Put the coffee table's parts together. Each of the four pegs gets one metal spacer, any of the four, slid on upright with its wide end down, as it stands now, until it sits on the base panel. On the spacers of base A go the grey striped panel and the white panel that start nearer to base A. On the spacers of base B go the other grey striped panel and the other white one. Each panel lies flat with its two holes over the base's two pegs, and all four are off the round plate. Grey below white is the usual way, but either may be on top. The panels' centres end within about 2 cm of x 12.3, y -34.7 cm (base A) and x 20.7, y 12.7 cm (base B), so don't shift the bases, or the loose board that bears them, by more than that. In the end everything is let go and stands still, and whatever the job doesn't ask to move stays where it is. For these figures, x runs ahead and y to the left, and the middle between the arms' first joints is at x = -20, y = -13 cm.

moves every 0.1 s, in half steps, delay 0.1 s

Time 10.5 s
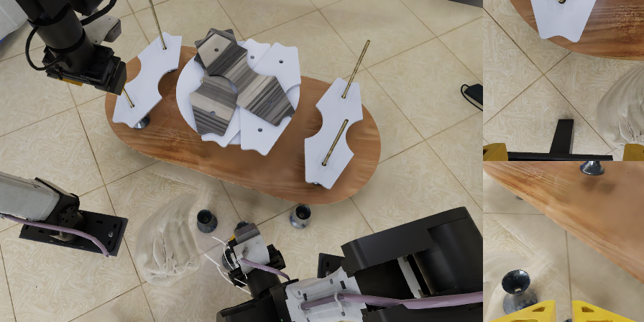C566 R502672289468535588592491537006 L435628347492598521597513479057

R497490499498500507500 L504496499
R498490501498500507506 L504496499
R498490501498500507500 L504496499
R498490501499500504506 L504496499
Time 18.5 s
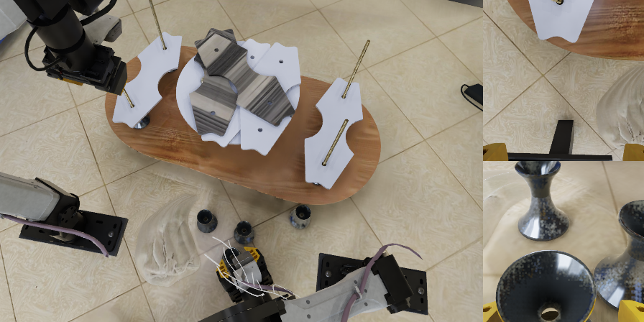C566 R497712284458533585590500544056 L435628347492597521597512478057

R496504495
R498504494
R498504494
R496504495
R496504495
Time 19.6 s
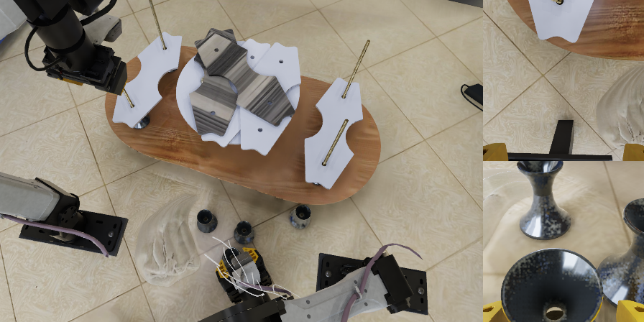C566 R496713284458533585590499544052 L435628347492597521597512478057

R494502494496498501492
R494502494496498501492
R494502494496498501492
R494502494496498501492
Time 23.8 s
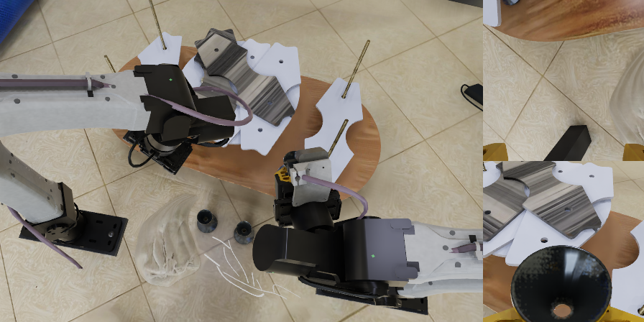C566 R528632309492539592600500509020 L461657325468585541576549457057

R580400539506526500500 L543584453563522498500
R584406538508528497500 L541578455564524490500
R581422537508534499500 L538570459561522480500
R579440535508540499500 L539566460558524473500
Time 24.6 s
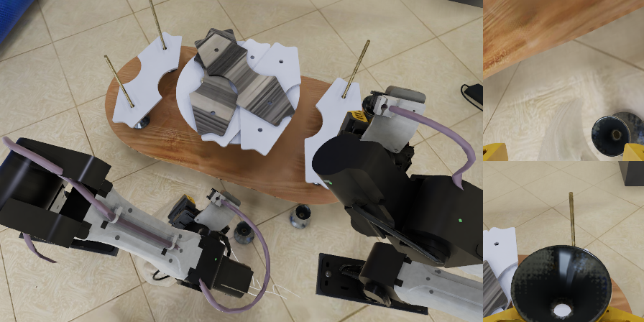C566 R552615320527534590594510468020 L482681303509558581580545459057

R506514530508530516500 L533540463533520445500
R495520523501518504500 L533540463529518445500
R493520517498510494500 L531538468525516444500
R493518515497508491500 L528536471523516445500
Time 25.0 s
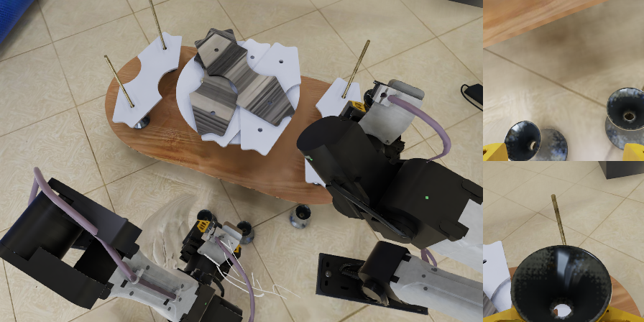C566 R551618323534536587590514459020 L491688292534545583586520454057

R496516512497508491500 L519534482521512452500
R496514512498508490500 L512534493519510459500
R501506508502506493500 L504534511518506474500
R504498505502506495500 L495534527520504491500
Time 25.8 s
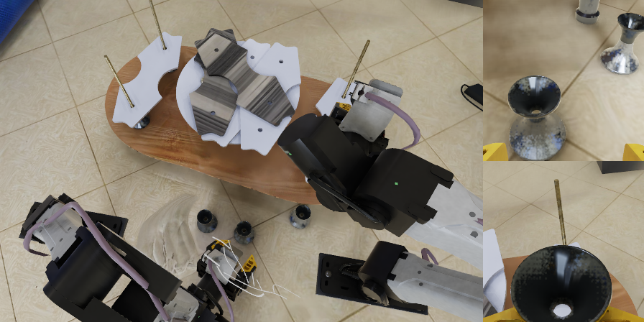C566 R549622325536538585591508458020 L500699287551530580585492449057

R508496504503506497500 L476508528519500510500
R505496502503506497500 L476506528517500511500
R505498502503506497500 L476506528516500509500
R505496502504504499500 L476506528516500509500
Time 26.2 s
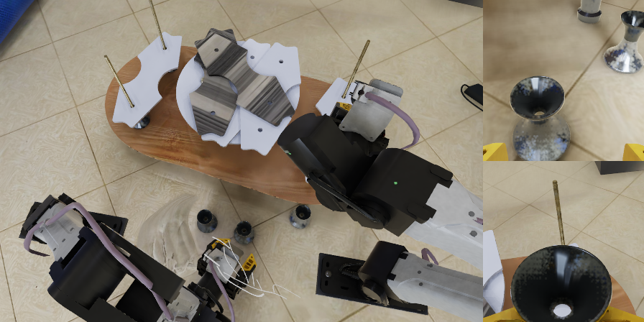C566 R549622325537538585590507457020 L500699288552529580585493448057

R505494502504504499500 L478506527516498509500
R505494502 L478506527515498507500
R505494502 L479506525515498505500
R505494502 L479506525515498507500
R505494502 L479506525515498507500
R505494502 L481506524513498506500
R503496501 L481506524513498506500
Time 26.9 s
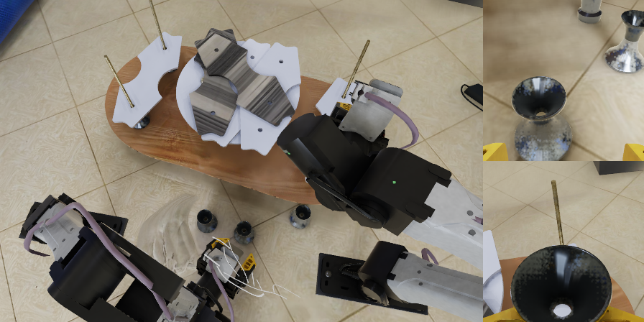C566 R549622325538537585590507457020 L500699288552529580585494448057

R503496501 L479506525513498508500
L479506525513498508500
L481506524513498506500
L481506524513498506500
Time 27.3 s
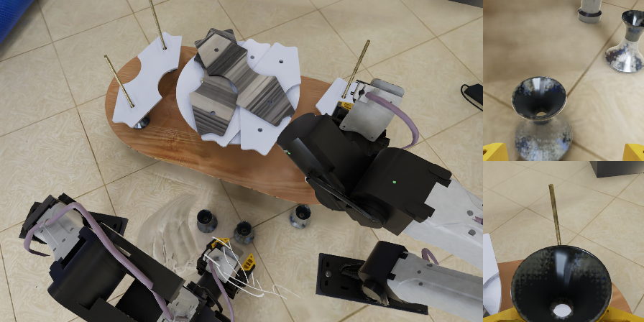C566 R550621325539536585590507456020 L500699288552529580585494448057

L479506525513498506500
L479506525513498508500
L479506525515498507500
L481506524513498506500
L481506524513498506500
L479506525513498506500
L479506525515498507500
L479506525515498507500
R497504503499500498500 L481506524513498506500
R493508505498502494500 L481506524513498506500
R493514505495500491500 L481506524513498506500
R493514505495500491500 L479506525513498508500
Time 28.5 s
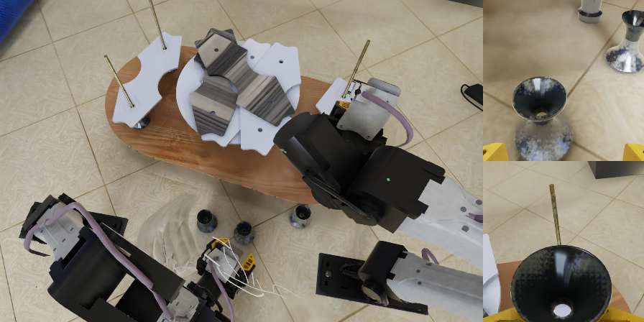C566 R549623326540536584589504455020 L500699288552529580585494448057

R494512502495500493500 L479506525513498508500
R494514502495500491500 L481506524513498506500
R494514502495500493500 L481506524513498506500
R492512503495498493500 L481506524513498506500
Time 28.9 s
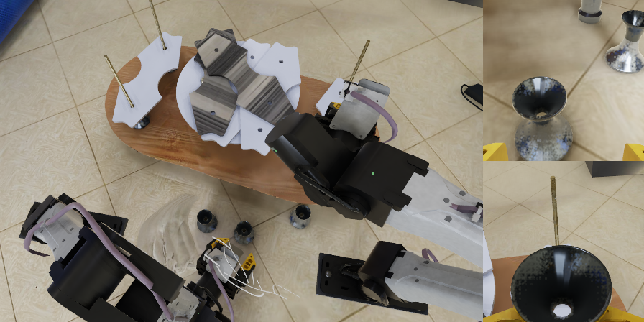C566 R548624327542537583589500455020 L500699288552529580585494448057

R496510501496498495500 L481506524513498506500
R496506499 L479506525513498508500
R496506499 L480506522513500506500
R496506499 L481506519513500506500
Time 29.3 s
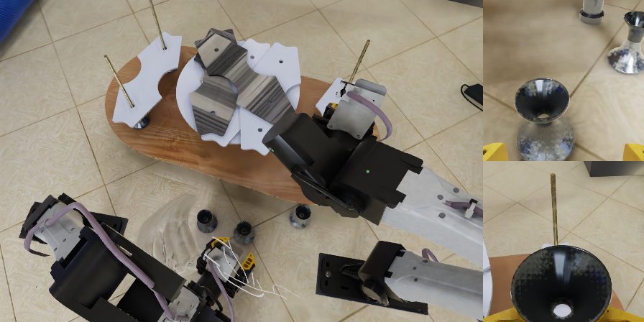C566 R548625327543536583589499455020 L500699289551529581585495448057

R496506499 L481506519513500506500
R496506499 L483504519511500507500
R496506499 L483504519511500507500
R496506499 L483504517511498507500
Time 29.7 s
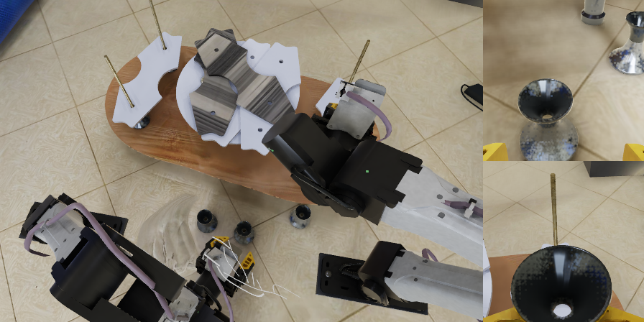C566 R548625327543536583589499455020 L499699289551528581585496448057

R496506499 L485504516510498505500
R496506499 L488504515508498504500
R496506499 L490504512507500502500
R496506499 L490504514507498502500
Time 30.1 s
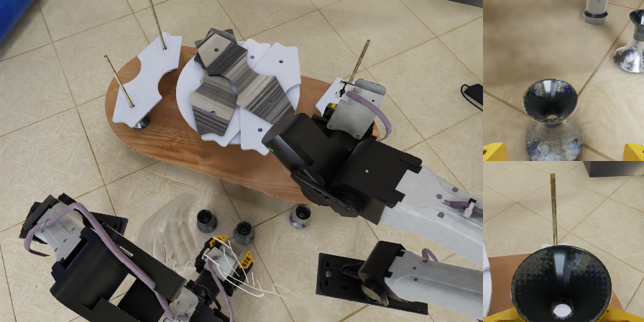C566 R548625327543536583589499455020 L499699289551528581585497448057

R497506499 L488504515508498504500
R496506499 L488504515508498504500
R496506499 L490504512508500504500
R496506499 L490504512507500502500
R496506499 L488504515508498504500
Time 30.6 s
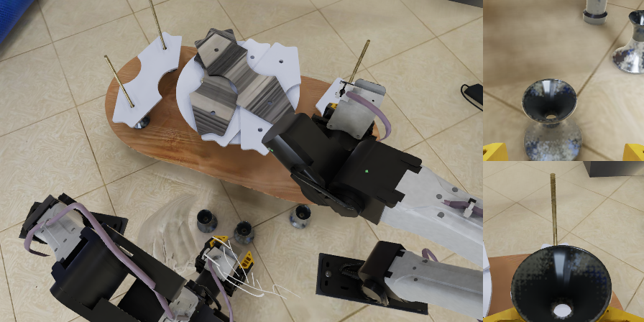C566 R548625327543536583589499455020 L499699289551528581585496448057

R497506499 L486504516508498504500
R497506499 L488504515508498504500
R496506499 L488504515508500504500
R496506499 L488504515508500504500
R497506499 L486504516510498505500
R497506499 L485504516510498505500
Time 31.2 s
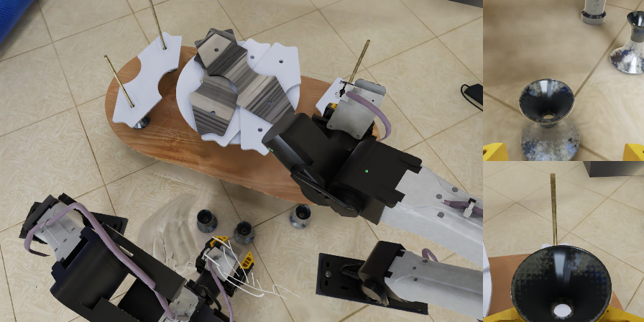C566 R548625327543536583589499455020 L499699289551528581585496448057

R496506499 L486504516508498504500
R496506499 L490504512507498502500
R497506499 L490504512507498502500
R499524496502498499500 L489514529510498503500
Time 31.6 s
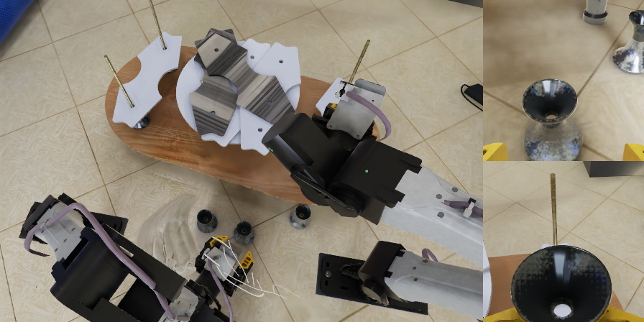C566 R548625327543536583589499455019 L499699289551528581585497448057

R500544494505498502500 L490526544512498504500
R500570494 L484536557517498511500
R502586493 L477538561522498520500
R500592494497496497500 L481534554520500520500
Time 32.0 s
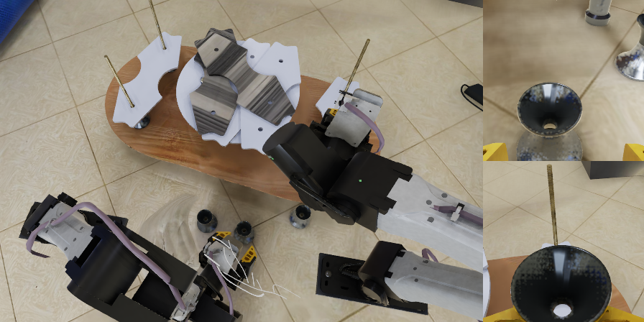C566 R548633327543533584588503454019 L500703294551527582586492449057

R500598494494494496500 L487530547518500519500
R499602492492494495500 L490528542517502517500
R499602492492494495500 L488530538515502518500
R499596492490494495500 L485530535514502521500
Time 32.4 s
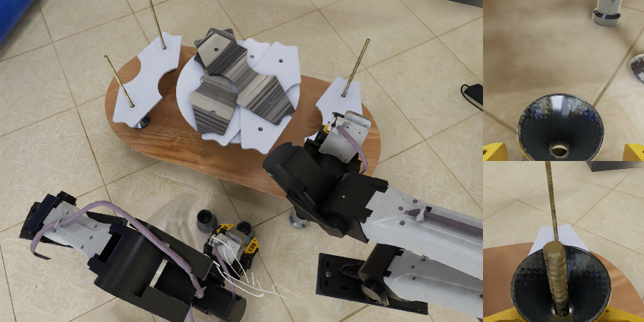C566 R548645328543532585588505453020 L502706299551525583586493450057

R499590492490494495500 L484528531513502519500
R501562491490494495500 L485522523510502516500
R501554491490494495500 L480518516508502516500
R500550494492496496500 L483514511507502512500
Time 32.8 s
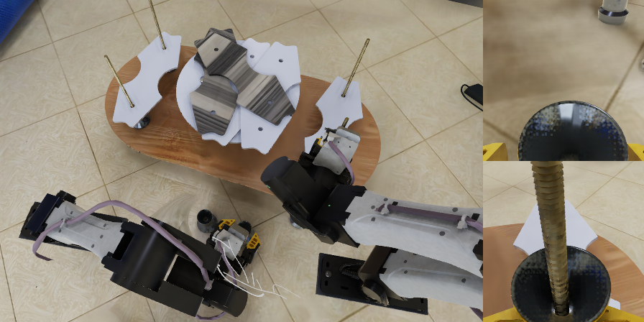C566 R548656328542533585589504454020 L503709302550524583586498449057

R501548491492496495500 L483512511506500511500
R501544491492496496500 L483512511506500511500
R503540490495496498500 L483512511503500509500
R503536490495496498500 L483512511503500509500
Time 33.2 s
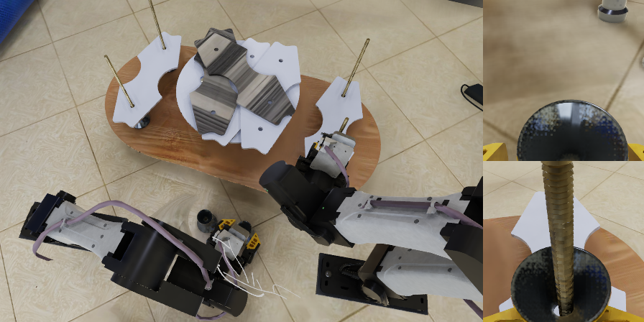C566 R548662328543533584589503454019 L503709302550524583586498449057

R503532490492496496500 L483512511505500509500
R503530490492496496500 L483512511505500509500
R503532490495496498500 L483512511505500509500
R503528490495496498500 L483510511505500509500
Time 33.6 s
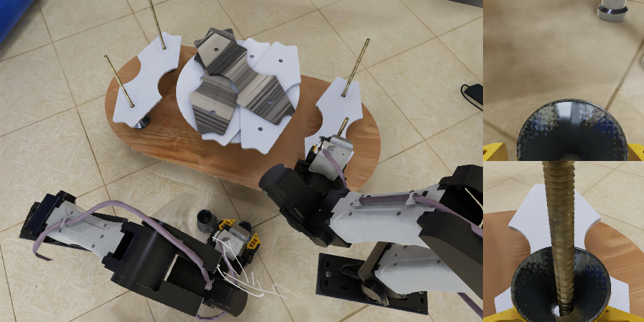C566 R548665328543533584589503454019 L503709302550524583586499448057

R503528490492496496500 L483510511505500509500
R503528490493496498500 L483510511505498509500
R503526490495496498500 L483510511505498509500
R505522490495496498500 L484510510505498507500
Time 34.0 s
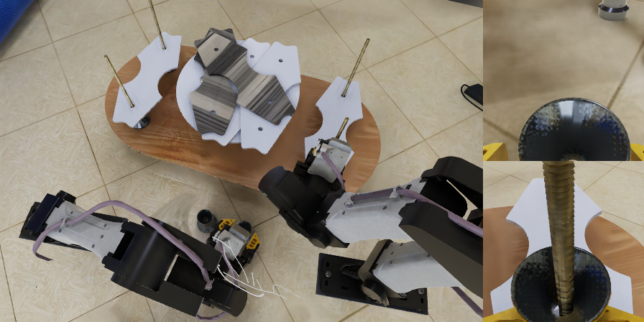C566 R548667328543533584589503454019 L502709302550524583586501448057

R505516490493496498500 L486508509
R503514490492496496500 L486508509
R503512490493494498500 L488508509
R501512491495494498500 L486508509
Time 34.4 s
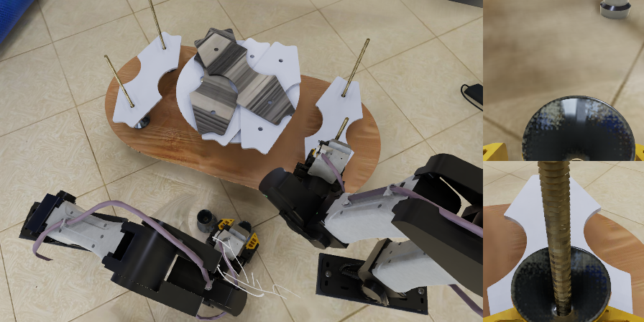C566 R548668327543533584589502454019 L502709302550524583586501448057

R501512491495496498500 L488508509
R501510491495496498500 L486508509
R504510492495496498500 L486508509
R504510492495496498500 L486508509
R502510493495496498500 L488508509
R501512491495496498500 L486508509
R501512491495496498500 L488506509
R503510490494496496500 L488506509
R504510492494496496500 L488506509
R504510492495496498500 L488506509
R503510490495496498500 L488506509
R501512491495496498500 L488506509
R501510491495496498500 L490506508
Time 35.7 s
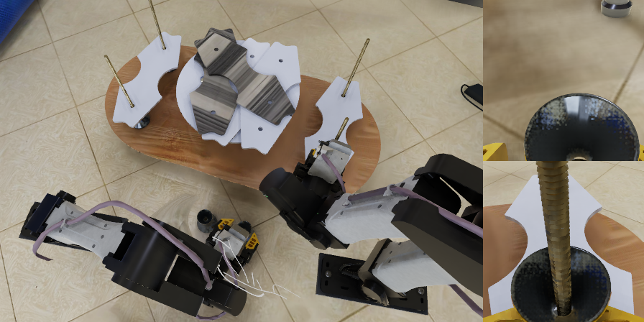C566 R548668327543533584589503454019 L502710302550524583586502448057

R504510492494496496500 L491502505
R504510492494496496500 L493500505
R503512490494496496500 L495498504
R501512491495496498500 L495498504
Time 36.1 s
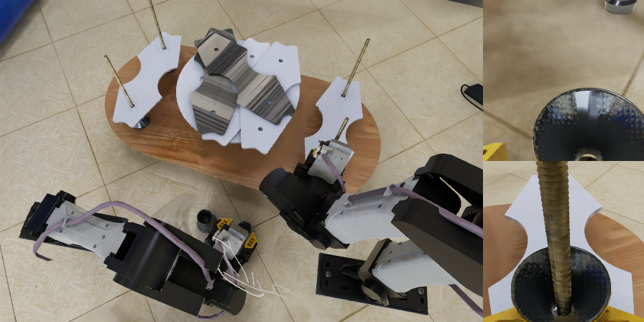C566 R548668327543533584589503454019 L501710303549524584586503449057

R504510492495496498500 L495498504
R504510492494496496500 L494498502
R503512490494496496500 L494498502
R501514491495494498500 L499498498497500499500
R501518491495496498500 L502496493
R503520490492496496500 L503496490
R503516490492496496500 L507494489496502495500
R501512491495496498500 L510494488494502496500
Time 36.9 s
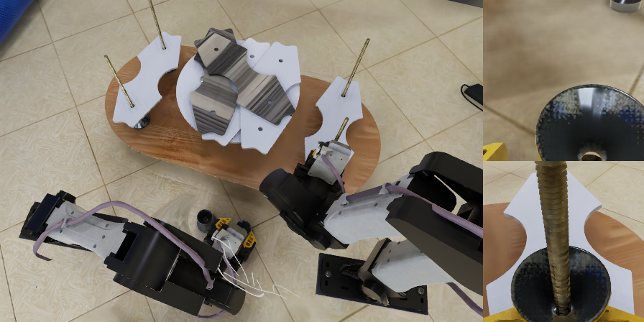C566 R548669327543533584589503454019 L500711303548525584586504450057

R501512491495496498500 L510494488496502495500
R501512491495496498500 L512492487496504495500
R501512491495496498500 L512492487496504495500
R501512491495496498500 L511494490
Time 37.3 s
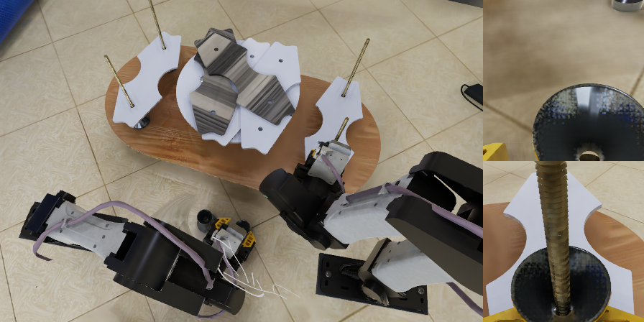C566 R548669327543533584589503454019 L500711303548525584586503450057

R501512491495496498500 L509494490
R500508494496496499500 L509494488
R499508496 L507496489
R499508496 L507494489
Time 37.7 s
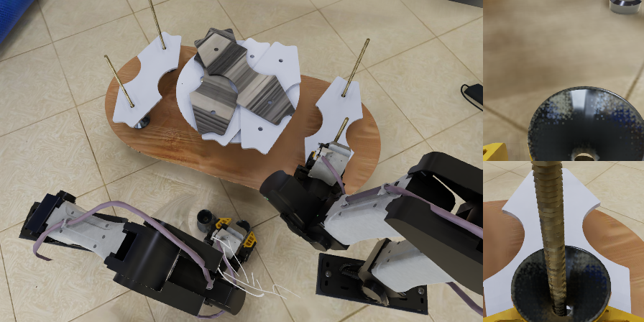C566 R548669327543533584589501455019 L500711303548524584587502450057

R499508496 L507496489
R499508496 L507496489
R499508496 L507496491
R499508496 L507494491
R499508496 L507496489
R499508498 L507496489
R499506498 L507494489
R499506498 L507494489
R499506498 L507496489
R499506498 L507496489
R499506498 L507496491
R499506498 L507494491
R499506498 L507494489
R499506498 L507496489
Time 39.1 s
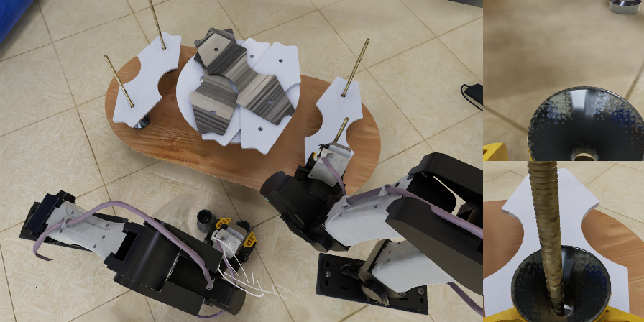C566 R549669326542533584589502455019 L500711303548524584587502450057

R499506498 L507496489
R499506498 L510492486
R499506498 L514490480
R499506498 L516490479
R499504498 L520486480496502495500
R497504499 L520486480495504493500
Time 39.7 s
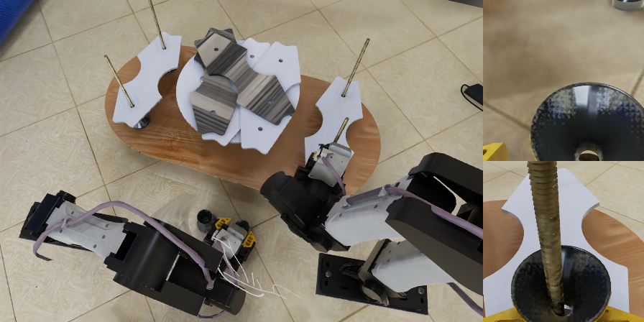C566 R549669326542533584589502455019 L500711303547525585587505450057

R498504501 L520486480495504491500
R498504501 L519486481495504493500
R498504501 L519486481495504493500
R499504498 L519486481495504493500
R499504498 L519486481495504493500
R498504501 L519486481495504493500
R498504501 L519486481495504493500
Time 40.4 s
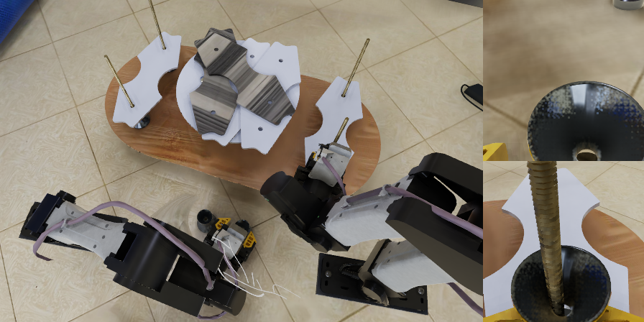C566 R549669326542533584589502455019 L500711303547525585587505450057

R498504501 L516486486496502495500
R499504498 L512490491
R499504498 L507494495
R498504501 L507494495
